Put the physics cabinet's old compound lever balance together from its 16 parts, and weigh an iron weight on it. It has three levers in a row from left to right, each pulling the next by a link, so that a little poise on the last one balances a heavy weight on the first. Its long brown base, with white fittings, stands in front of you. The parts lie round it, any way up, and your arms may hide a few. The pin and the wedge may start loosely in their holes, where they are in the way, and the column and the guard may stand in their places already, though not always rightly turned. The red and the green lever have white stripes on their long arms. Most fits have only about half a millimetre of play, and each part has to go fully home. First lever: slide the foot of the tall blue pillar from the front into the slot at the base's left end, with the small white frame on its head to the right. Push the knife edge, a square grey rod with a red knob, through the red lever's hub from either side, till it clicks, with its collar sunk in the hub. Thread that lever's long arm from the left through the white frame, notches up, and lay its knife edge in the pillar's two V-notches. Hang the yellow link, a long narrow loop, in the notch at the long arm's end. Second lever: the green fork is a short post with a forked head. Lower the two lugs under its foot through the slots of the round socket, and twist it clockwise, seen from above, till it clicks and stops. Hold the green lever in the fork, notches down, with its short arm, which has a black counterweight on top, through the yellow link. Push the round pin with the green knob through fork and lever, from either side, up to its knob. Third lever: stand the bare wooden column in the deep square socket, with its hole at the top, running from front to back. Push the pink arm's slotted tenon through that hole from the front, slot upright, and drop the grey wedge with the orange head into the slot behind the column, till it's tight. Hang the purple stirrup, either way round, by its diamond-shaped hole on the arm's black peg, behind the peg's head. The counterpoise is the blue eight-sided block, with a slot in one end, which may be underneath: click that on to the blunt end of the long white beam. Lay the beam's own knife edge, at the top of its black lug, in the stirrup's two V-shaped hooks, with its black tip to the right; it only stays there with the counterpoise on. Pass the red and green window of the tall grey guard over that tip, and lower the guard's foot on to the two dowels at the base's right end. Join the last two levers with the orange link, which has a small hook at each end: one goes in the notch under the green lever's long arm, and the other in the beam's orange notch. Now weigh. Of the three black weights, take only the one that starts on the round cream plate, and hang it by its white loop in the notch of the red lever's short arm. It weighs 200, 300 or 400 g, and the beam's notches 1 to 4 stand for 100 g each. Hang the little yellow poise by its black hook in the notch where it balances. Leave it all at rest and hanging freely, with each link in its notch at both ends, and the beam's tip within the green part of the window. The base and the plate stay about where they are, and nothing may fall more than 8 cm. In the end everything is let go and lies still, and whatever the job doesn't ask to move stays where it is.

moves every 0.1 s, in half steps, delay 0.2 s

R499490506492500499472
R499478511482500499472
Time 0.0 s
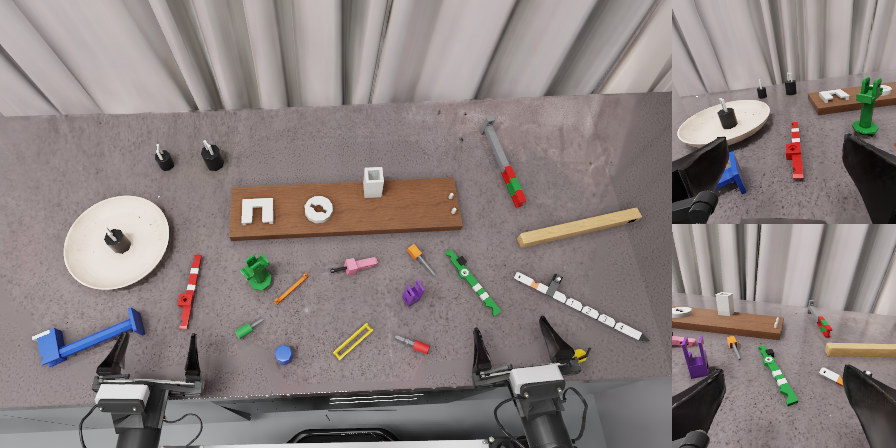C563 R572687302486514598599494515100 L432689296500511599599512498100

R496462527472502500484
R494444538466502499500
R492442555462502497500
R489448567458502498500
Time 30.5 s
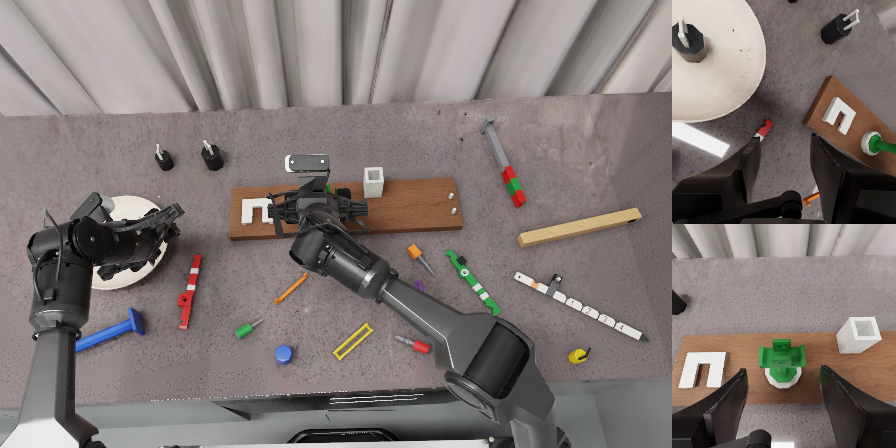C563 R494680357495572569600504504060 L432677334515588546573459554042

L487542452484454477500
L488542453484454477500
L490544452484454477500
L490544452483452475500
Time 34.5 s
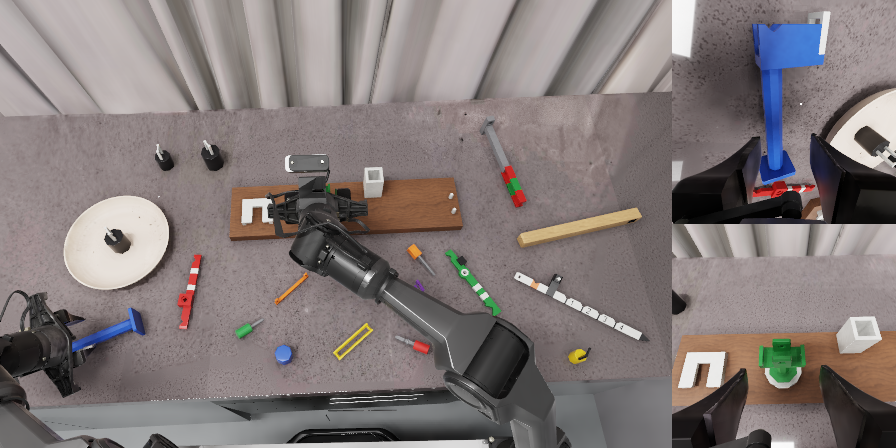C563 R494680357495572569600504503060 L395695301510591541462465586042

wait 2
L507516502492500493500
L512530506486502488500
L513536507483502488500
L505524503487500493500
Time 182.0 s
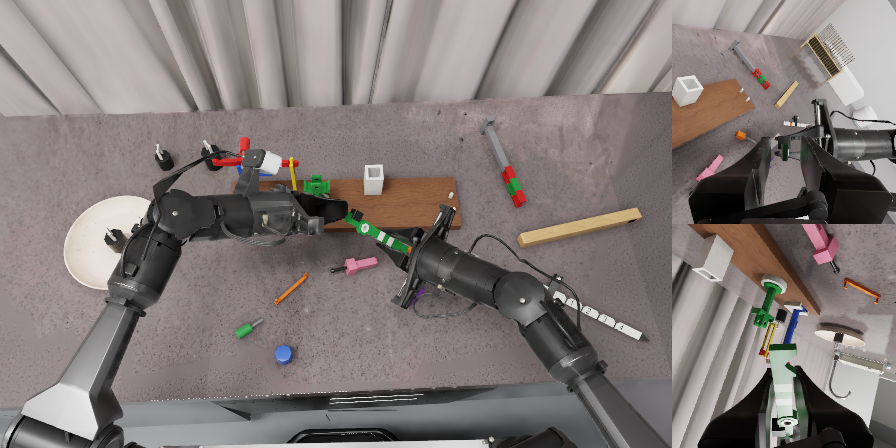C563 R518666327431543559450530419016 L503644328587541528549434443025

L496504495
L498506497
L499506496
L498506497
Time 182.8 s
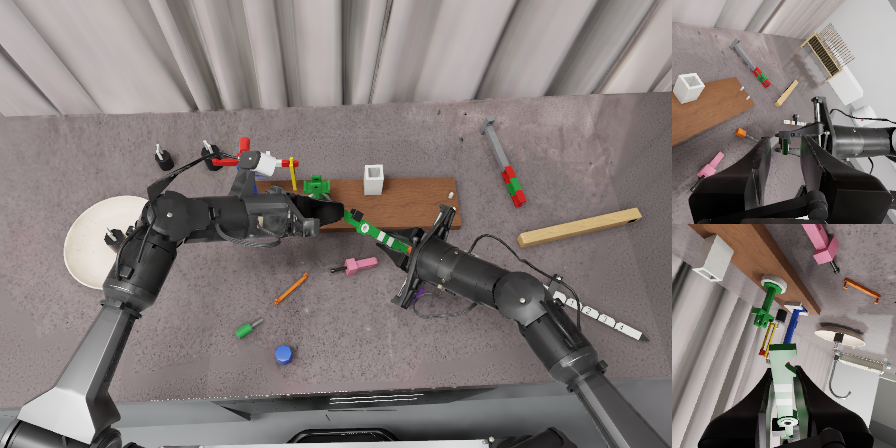C563 R518666327431543559450530419016 L502644328587541528549434444025

L490502490
L482502481498500501500
L475502474
L472502471
L470504468
L468508469500502503500
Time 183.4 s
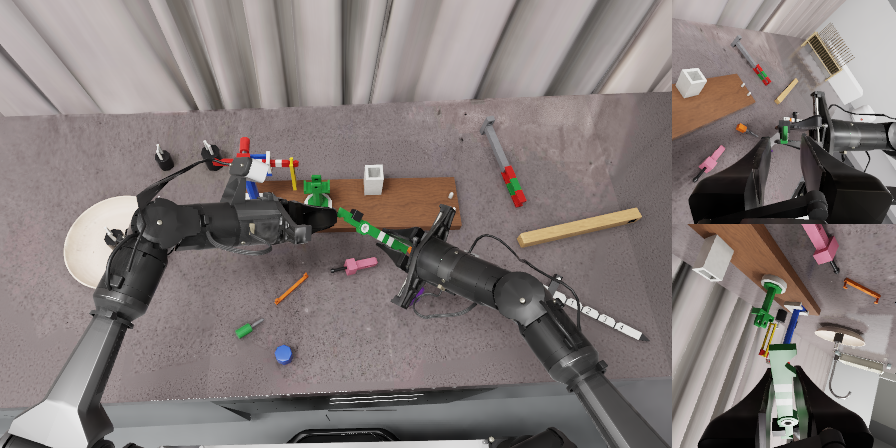C563 R518666327431543559450530419016 L499644325587541528550433444025

L461528467504502512514
L454546465508500519514
L451568470512500528508
L450582476515500534500
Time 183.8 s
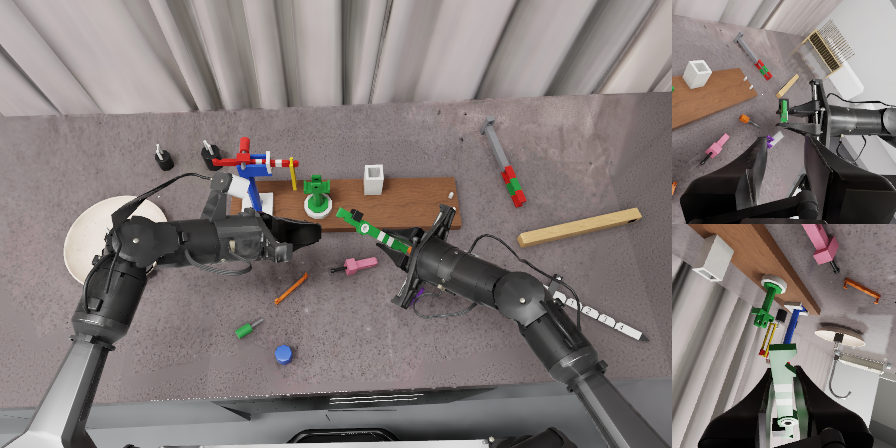C563 R518666327431543559450530419016 L493645319586542529551436443035

L459576487513500533500
L458576492513500533500
L454578493515500534500
L458574495513500533500
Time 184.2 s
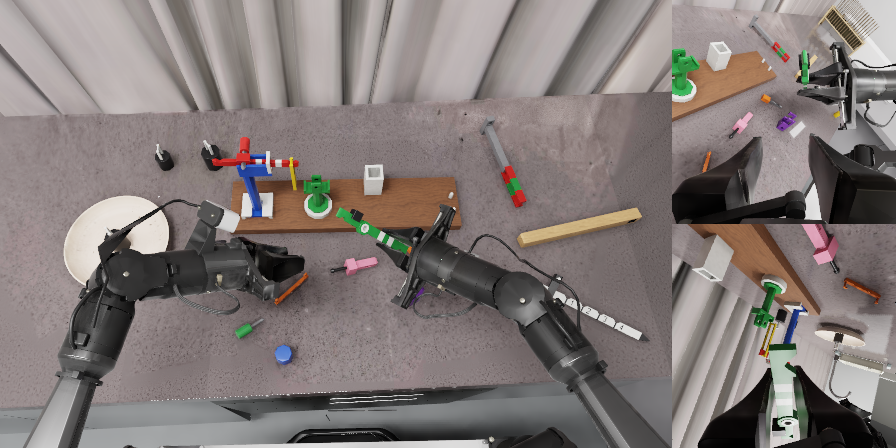C563 R518666327431543559450530419016 L486655312579552532559449438039

L454576493515502534500
L450580491514504537500
L453574492512504534500
L450576491513504536500
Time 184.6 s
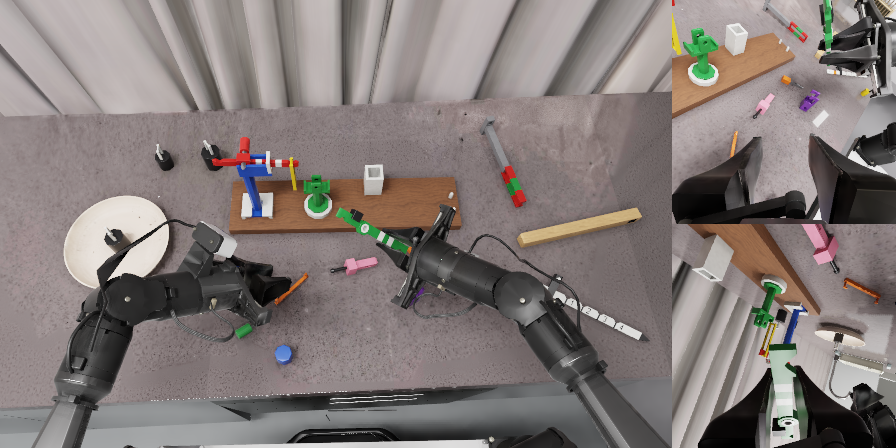C563 R518666327431543559450530419016 L480665308571561535565464433039

L446578489513504538500
L451570493512504534500
L447572491511508537500
L444576488513510538500
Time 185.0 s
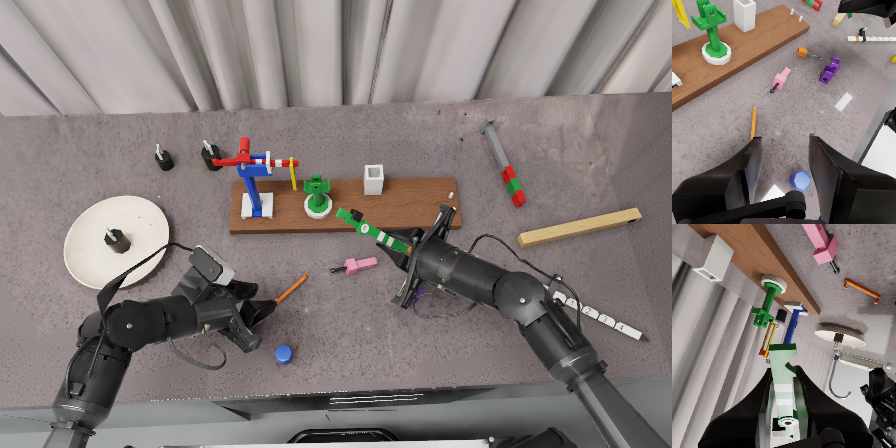C563 R518666327431543559450530419016 L474675304561569538567480428039

L447570491510508535500
L450564491509508534500
L453558496508506532500
L456554496506506531500
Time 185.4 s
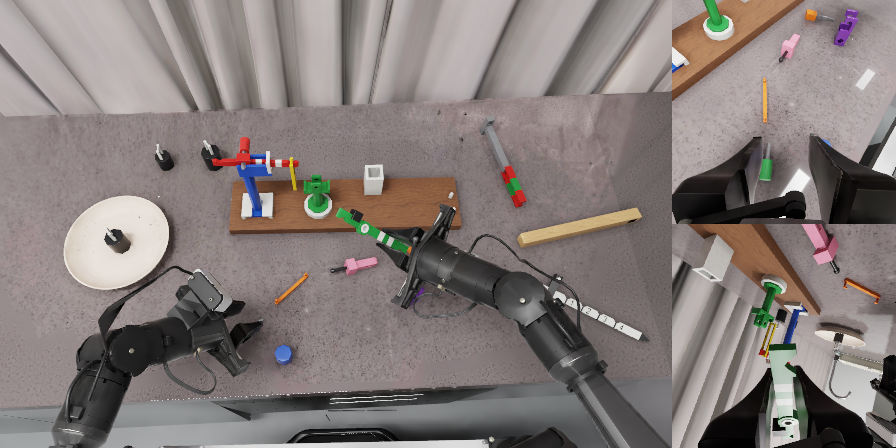C563 R518666327431543559450530419016 L467684299552576539564495424039

L462548500504506528500
L468540502503506523500
L472534504503504520500
L474532506502504519500
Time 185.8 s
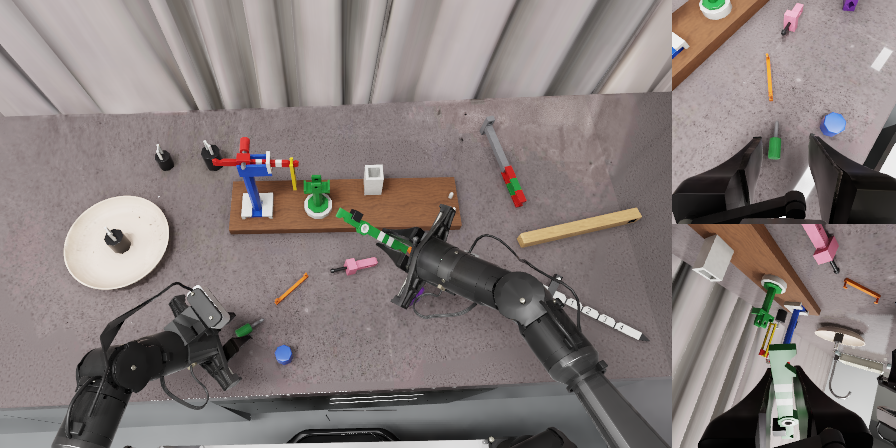C563 R518666327431543559450530419016 L462690296545579541561505421039

L475532507501502517500
L477530506501504517500
L477530506501502517500
L474530506502504519500
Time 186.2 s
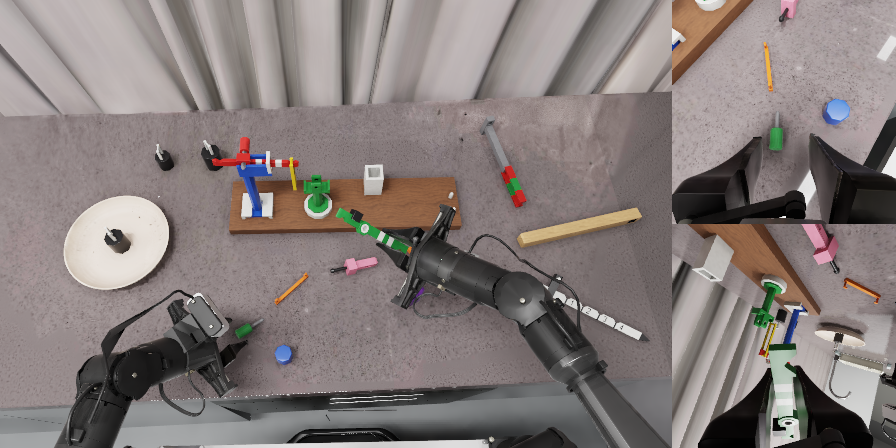C563 R518666327431543559450530419016 L460693295543581541559510420039

L478526507500502516500
L482522509500502513500
L484520512499500511500
L484518512499500511500
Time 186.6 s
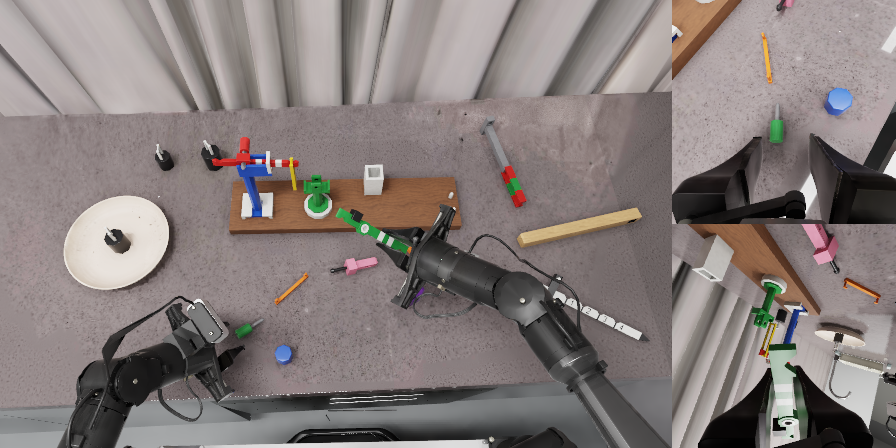C563 R518666327431543559450530419016 L459695294541581541557513419039

L486518514499500511500
L486518514499500511500
L489514512499500508500
L492510506
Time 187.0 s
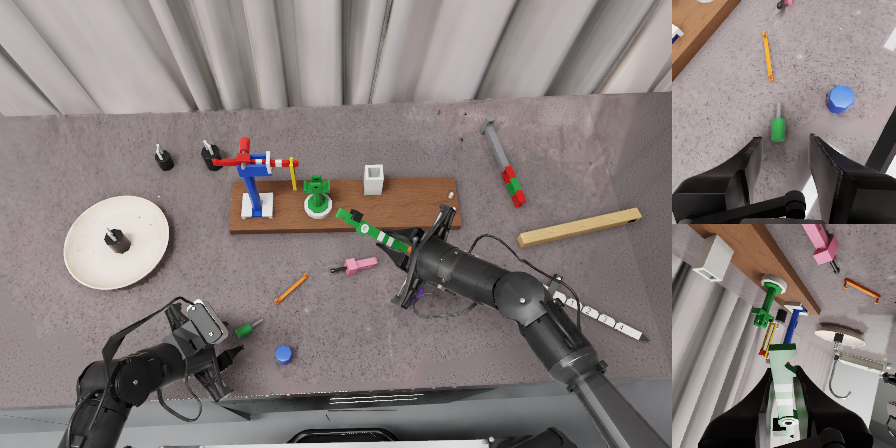C563 R518666327431543559450530419016 L458695294539582542557515419039

L497508502
L498504501
hold
hold
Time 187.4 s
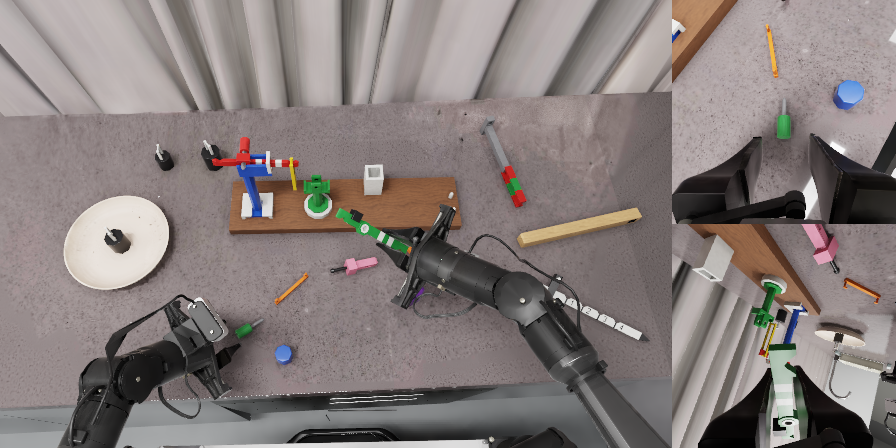C563 R518666327431543559450530419016 L457696295537583542556516419039

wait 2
L506512508
L513526513
L516534518
L515532516
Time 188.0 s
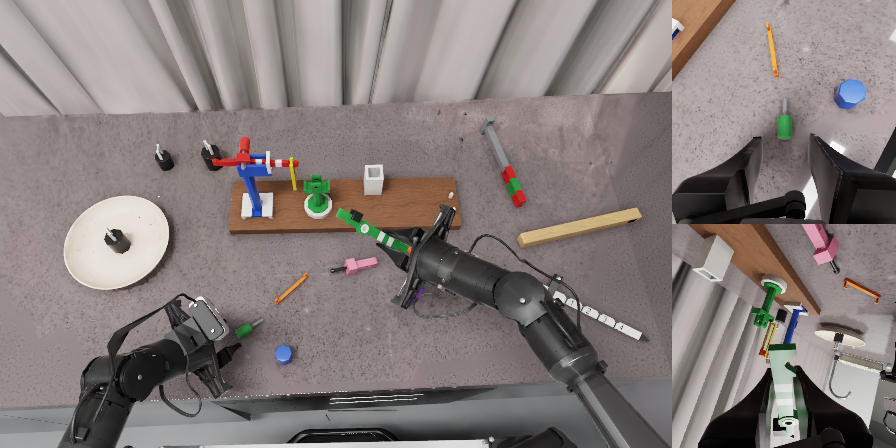C563 R518666327431543559450530419016 L457697296537583542556516419039

L512526516500498500500
L510514510
L509510508
L508510507
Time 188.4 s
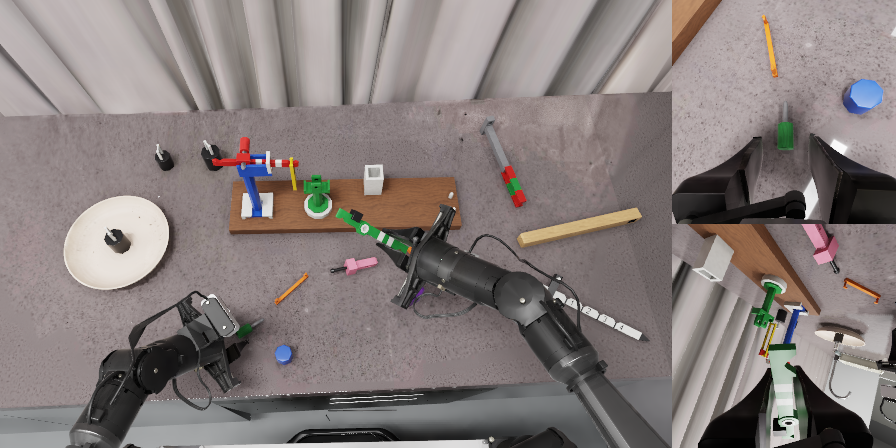C563 R518666327431543559450530419016 L459703298536584541555517418039

L508514507
L508514507
L508512507
L507508505
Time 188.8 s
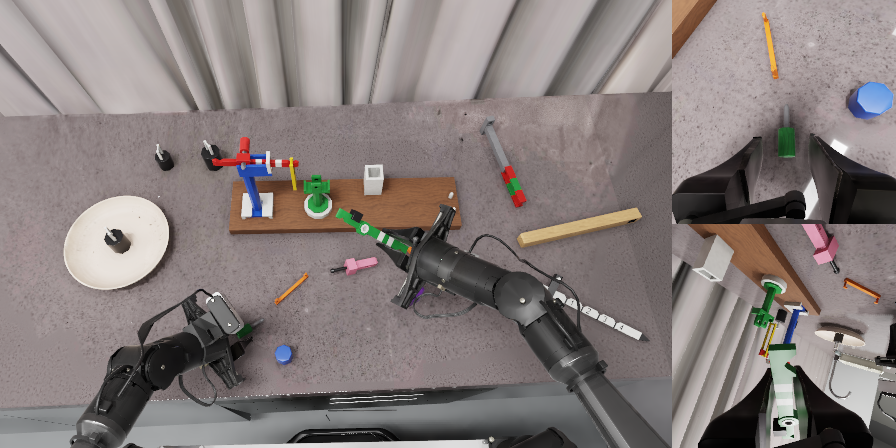C563 R518666327431543559450530419016 L460705300535584541555517418039

L507504502
L504500499
L503498498
hold
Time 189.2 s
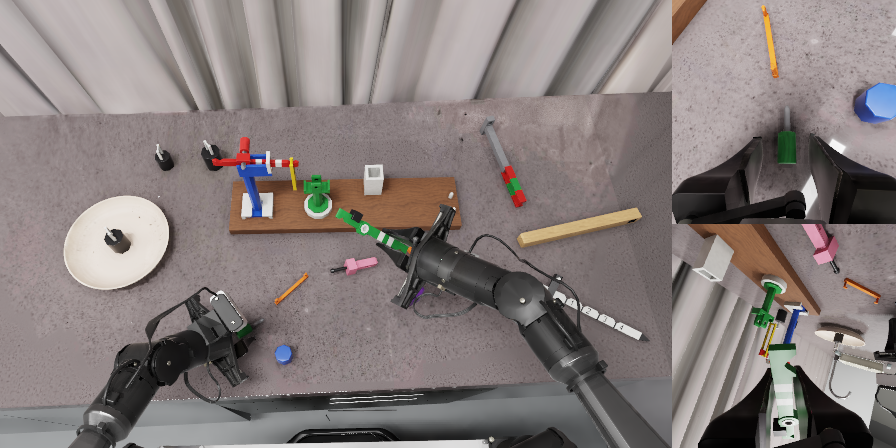C563 R518666327431543559450530419016 L461707301535584541556516419039

hold
hold
hold
hold
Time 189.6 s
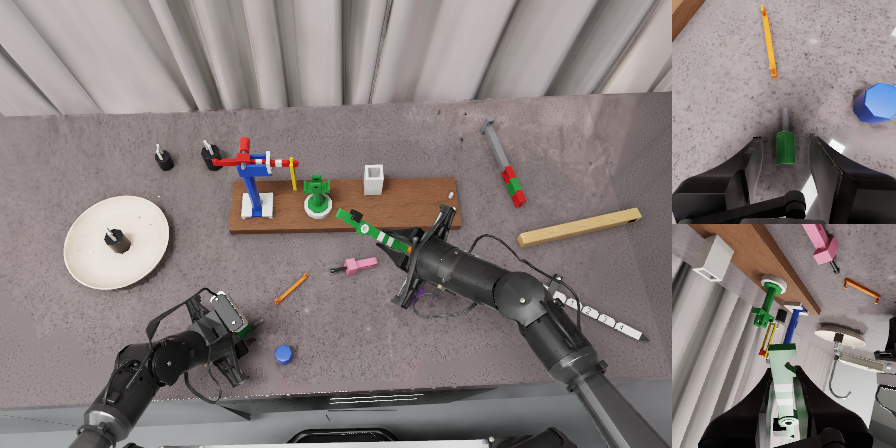C563 R518666327431543559450530419016 L461707300535584540556515419039

hold
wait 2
L500498500501502502460
L500500500500502500460
L500500500498502501475
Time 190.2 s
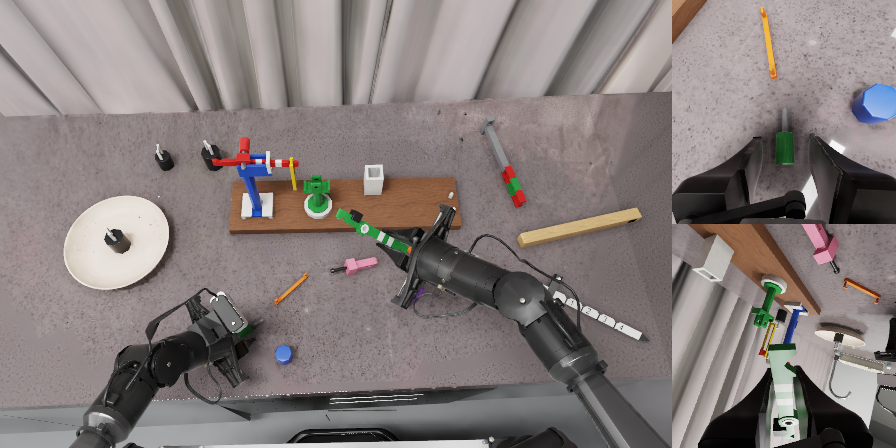C563 R518666327431543559450530419016 L461707300536584541556515419032

L500500500498500501485
L498500501498498501485
L498500501498500501485
hold
